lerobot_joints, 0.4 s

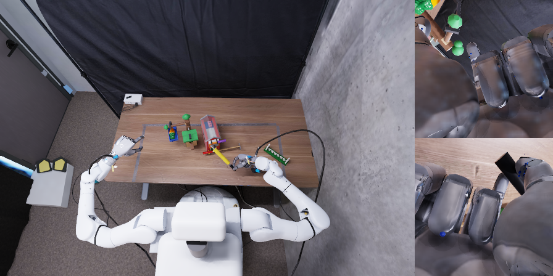R joints -79 -73 7 -137 17 -38 34, 357 -171 137, -40 51 -76, -81 18 56, 14, tips -53 -151 231, -51 -173 231, -28 -145 135, -6 -146 132, 13 -153 122. L joints 92 67 -32 -87 50 -48 41, 461 385 298, 64 -31 -71, 67 -24 71, 50, tips -75 137 219, -75 198 220, -37 152 123, -16 154 122, 3 162 113. Camera -103 -32 1455, 46 2 -89, 1 -100 -2
{"right_j1.pos": -79.4, "right_j2.pos": -72.8, "right_j3.pos": 7.0, "right_j4.pos": -137.4, "right_j5.pos": 17.3, "right_j6.pos": -37.6, "right_j7.pos": 34.4, "right_grip.pos": 14, "right_thumb_x.pos": -53.0, "right_thumb_y.pos": -150.9, "right_thumb_z.pos": 231.0, "right_index_x.pos": -51.2, "right_index_y.pos": -172.7, "right_index_z.pos": 231.5, "right_middle_x.pos": -27.8, "right_middle_y.pos": -145.1, "right_middle_z.pos": 135.3, "right_ring_x.pos": -6.3, "right_ring_y.pos": -146.4, "right_ring_z.pos": 131.6, "right_little_x.pos": 12.8, "right_little_y.pos": -152.7, "right_little_z.pos": 122.5, "left_j1.pos": 92.2, "left_j2.pos": 67.1, "left_j3.pos": -32.5, "left_j4.pos": -87.2, "left_j5.pos": 50.5, "left_j6.pos": -48.2, "left_j7.pos": 41.4, "left_grip.pos": 53, "left_thumb_x.pos": -75.3, "left_thumb_y.pos": 137.2, "left_thumb_z.pos": 219.1, "left_index_x.pos": -75.2, "left_index_y.pos": 198.2, "left_index_z.pos": 220.0, "left_middle_x.pos": -36.6, "left_middle_y.pos": 151.7, "left_middle_z.pos": 123.2, "left_ring_x.pos": -15.8, "left_ring_y.pos": 154.2, "left_ring_z.pos": 121.6, "left_little_x.pos": 3.3, "left_little_y.pos": 161.7, "left_little_z.pos": 113.4}

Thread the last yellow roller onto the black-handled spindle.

{"right_j1.pos": -91.2, "right_j2.pos": -68.1, "right_j3.pos": 19.8, "right_j4.pos": -138.8, "right_j5.pos": 9.1, "right_j6.pos": -39.2, "right_j7.pos": 36.6, "right_grip.pos": 0, "right_thumb_x.pos": -53.3, "right_thumb_y.pos": -150.6, "right_thumb_z.pos": 231.1, "right_index_x.pos": -51.1, "right_index_y.pos": -172.5, "right_index_z.pos": 231.4, "right_middle_x.pos": -27.8, "right_middle_y.pos": -145.1, "right_middle_z.pos": 135.2, "right_ring_x.pos": -6.3, "right_ring_y.pos": -146.4, "right_ring_z.pos": 131.6, "right_little_x.pos": 12.8, "right_little_y.pos": -152.7, "right_little_z.pos": 122.5, "left_j1.pos": 90.9, "left_j2.pos": 65.9, "left_j3.pos": -32.5, "left_j4.pos": -87.2, "left_j5.pos": 51.1, "left_j6.pos": -49.2, "left_j7.pos": 40.4, "left_grip.pos": 55, "left_thumb_x.pos": -75.3, "left_thumb_y.pos": 137.3, "left_thumb_z.pos": 219.1, "left_index_x.pos": -75.1, "left_index_y.pos": 198.1, "left_index_z.pos": 220.0, "left_middle_x.pos": -36.6, "left_middle_y.pos": 151.7, "left_middle_z.pos": 123.2, "left_ring_x.pos": -15.9, "left_ring_y.pos": 154.3, "left_ring_z.pos": 121.5, "left_little_x.pos": 3.3, "left_little_y.pos": 161.8, "left_little_z.pos": 113.4}
